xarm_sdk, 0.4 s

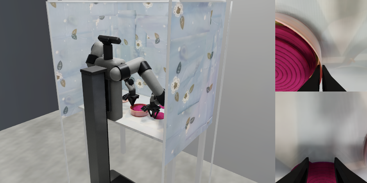R 332 -115 14, 0 -1 -100, 24 97 -1, 38. L 329 97 57, 1 -1 -100, 1 100 -1, 3. Camera -1073 -1116 852, 72 60 -34, 64 -77 0
right.set_servo_cartesian([332.4, -115.3, 14.1, -179.6, -0.2, 166.3])
right.set_gripper_position(362)
left.set_servo_cartesian([329.4, 97.1, 57.2, -179.6, 0.3, 179.3])
left.set_gripper_position(30)

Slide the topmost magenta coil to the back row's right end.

right.set_servo_cartesian([343.0, -114.2, 14.6, -179.4, -0.3, 160.3])
right.set_gripper_position(377)
left.set_servo_cartesian([327.9, 94.6, 57.3, -179.4, 0.3, 179.3])
left.set_gripper_position(0)
